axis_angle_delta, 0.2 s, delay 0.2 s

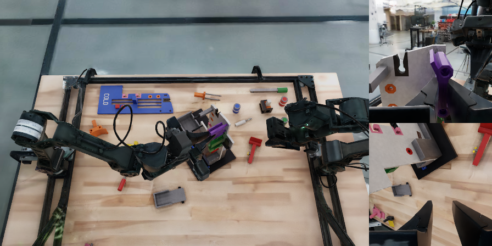R 9 -236 219, 2 58 -82, -3 -82 -58, 19. L 14 -53 275, 50 -86 -1, -86 -50 2, 7. Camera -310 11 1041, 43 1 -90, 0 -100 -1

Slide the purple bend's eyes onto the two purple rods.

right position: 0.0 0.0 0.0; rotation: 0.86 -0.50 -0.08 0.1; gripper: 2.0
left position: 0.4 -0.6 0.0; rotation: -0.94 0.03 0.34 0.2; gripper: 0.0
